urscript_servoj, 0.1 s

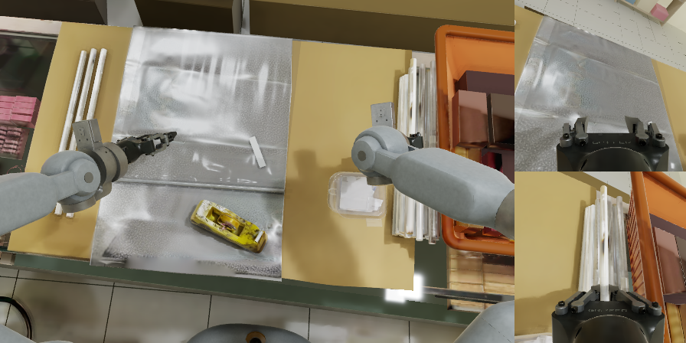R joints -135 -56 73 98 142 -22 63, 588 -318 87, 46 -43 -78, -1 -88 48, 13. L joints 106 35 -35 -115 -147 -2 -5, 533 247 118, 63 -32 -70, 1 -90 43, 59. Camera 103 -9 1155, 33 3 -94, 10 -100 0
servoj([-2.3636, -0.9821, 1.2804, 1.7043, 2.4768, -0.3883, 1.1057]) # right
rq_move(222) # right
servoj([1.8423, 0.6124, -0.6039, -2.0017, -2.5604, -0.0408, -0.0863]) # left
rq_move(106) # left

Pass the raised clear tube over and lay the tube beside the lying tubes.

rq_move(255) # right
servoj([1.8612, 0.6187, -0.7343, -2.0704, -2.6799, -0.0285, -0.0621]) # left
rq_move(105) # left
